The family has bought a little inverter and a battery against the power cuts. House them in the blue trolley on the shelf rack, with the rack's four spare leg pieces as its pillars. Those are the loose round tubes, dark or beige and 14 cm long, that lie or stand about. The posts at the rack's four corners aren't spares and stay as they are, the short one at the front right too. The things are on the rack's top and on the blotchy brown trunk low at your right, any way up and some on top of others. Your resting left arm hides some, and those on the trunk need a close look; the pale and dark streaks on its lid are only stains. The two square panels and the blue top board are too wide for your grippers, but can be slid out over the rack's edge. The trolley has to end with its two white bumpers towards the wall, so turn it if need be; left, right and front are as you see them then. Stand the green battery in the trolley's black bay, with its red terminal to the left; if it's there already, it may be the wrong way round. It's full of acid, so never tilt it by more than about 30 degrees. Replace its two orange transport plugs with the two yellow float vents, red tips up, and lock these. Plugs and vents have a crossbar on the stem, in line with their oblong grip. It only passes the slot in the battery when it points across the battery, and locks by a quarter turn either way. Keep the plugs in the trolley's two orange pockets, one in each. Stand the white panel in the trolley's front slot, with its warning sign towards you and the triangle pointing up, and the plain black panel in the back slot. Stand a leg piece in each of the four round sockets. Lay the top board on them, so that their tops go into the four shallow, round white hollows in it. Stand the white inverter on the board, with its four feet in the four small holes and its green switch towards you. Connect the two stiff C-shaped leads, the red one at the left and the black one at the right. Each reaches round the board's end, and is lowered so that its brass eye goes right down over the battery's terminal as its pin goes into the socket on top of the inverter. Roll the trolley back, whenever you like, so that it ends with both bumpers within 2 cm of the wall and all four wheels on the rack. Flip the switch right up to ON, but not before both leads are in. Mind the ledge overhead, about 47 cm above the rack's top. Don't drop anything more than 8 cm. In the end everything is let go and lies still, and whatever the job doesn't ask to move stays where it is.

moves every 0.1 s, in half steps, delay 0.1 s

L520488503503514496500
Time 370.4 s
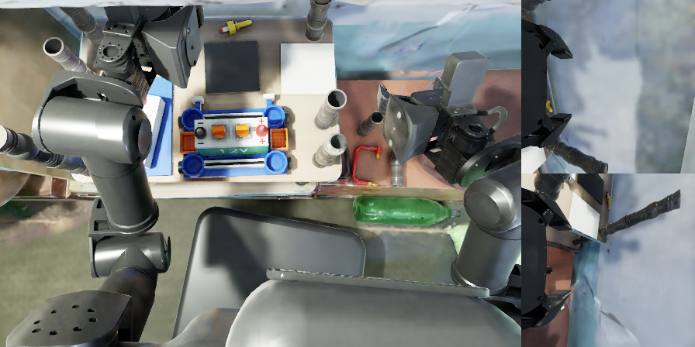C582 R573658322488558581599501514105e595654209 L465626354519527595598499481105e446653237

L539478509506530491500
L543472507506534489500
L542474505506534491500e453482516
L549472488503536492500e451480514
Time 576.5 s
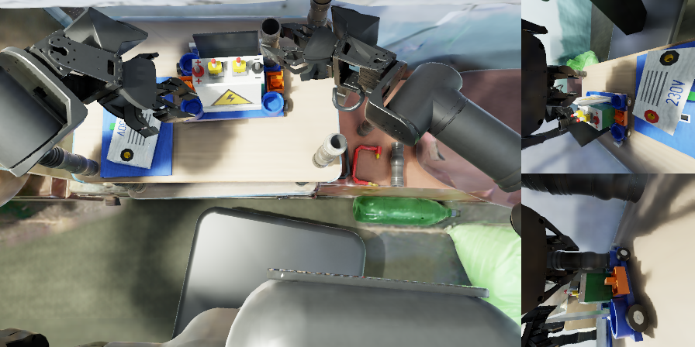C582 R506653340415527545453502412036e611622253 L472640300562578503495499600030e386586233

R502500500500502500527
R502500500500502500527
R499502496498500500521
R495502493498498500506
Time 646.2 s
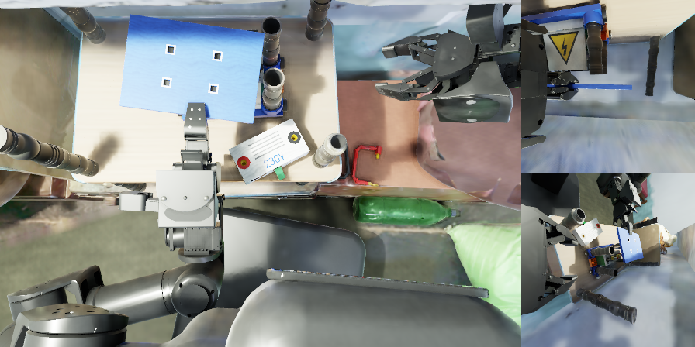C582 R553635315421557520525500597059e639598231 L477636301497484599502401484010e419648206

L541498533490482498491
L543498534488486498491
L543500534486488498491
L534500528488490498491e578520505
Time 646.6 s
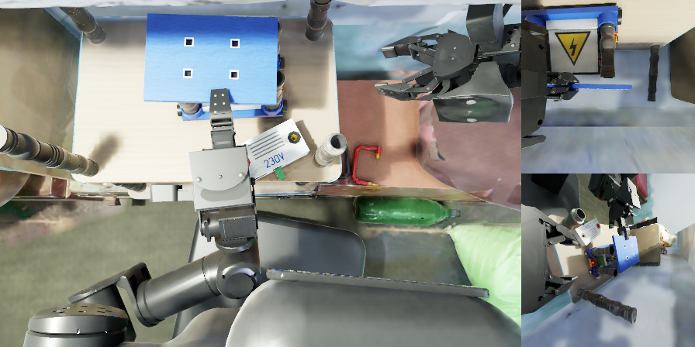C582 R553635315421557520525500597059e639598231 L487637307487494599502400494010e438656205

L526498525490492496491
L517498517492492497491
L514496513496494499491
L507498507e509502520
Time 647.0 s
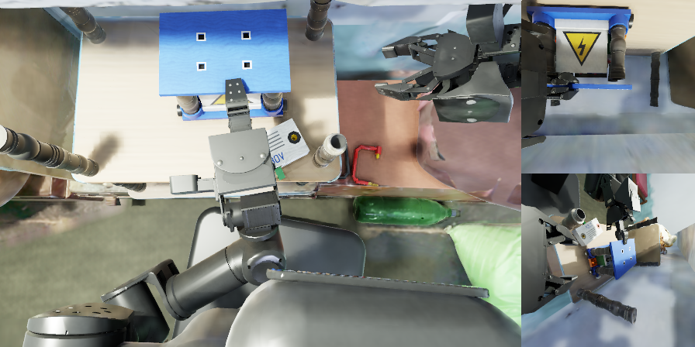C582 R553635315421557520525500597059e639598231 L491637310482500598500400500010e448659206

L501498504e495500519
L500496502
hold
hold
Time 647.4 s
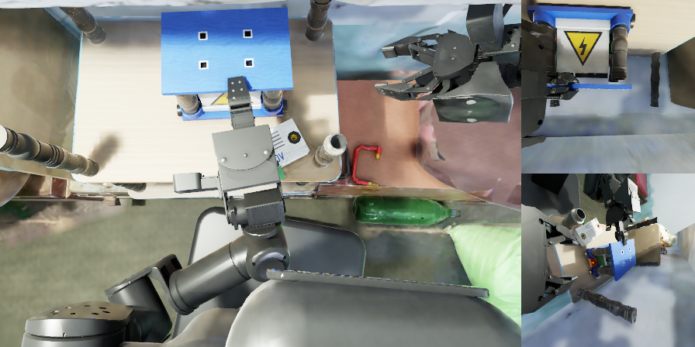C582 R553635315421557520525500597059e639598231 L491637311482500598500400500010e449659208

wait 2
L498504502502502498491
L497508504
L497514504
L500514502
L500510500
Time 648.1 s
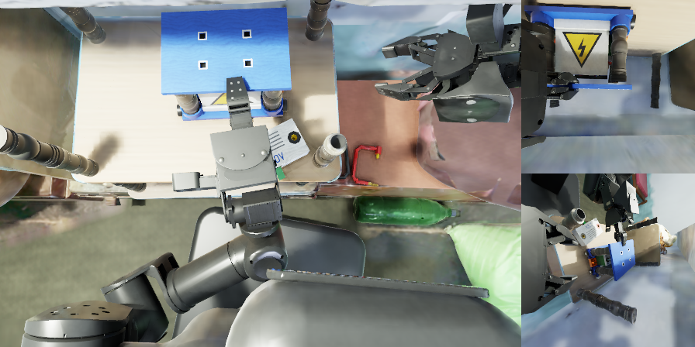C582 R553635315421557520525500597059e639598231 L491639312482499598499400499010e448658209

L502508500
L500510500e492498509
L500514500e492498509
L502512500
